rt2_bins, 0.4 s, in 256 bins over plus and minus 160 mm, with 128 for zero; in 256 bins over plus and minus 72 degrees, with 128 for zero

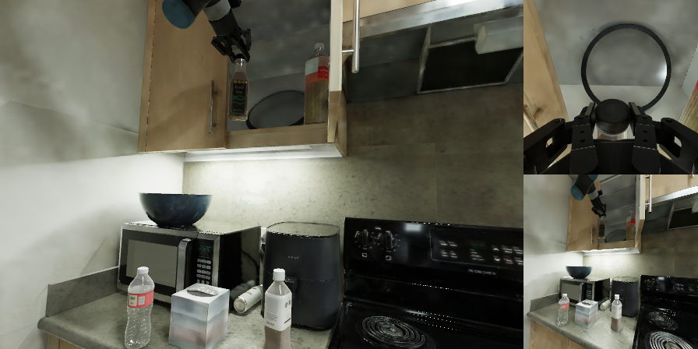R 710 -104 876, 93 0 -38, 0 -100 0, 36. Camera -27 -488 412, 93 37 8, 36 -93 3

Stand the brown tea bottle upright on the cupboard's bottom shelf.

0 158 130 129 128 128 128 254
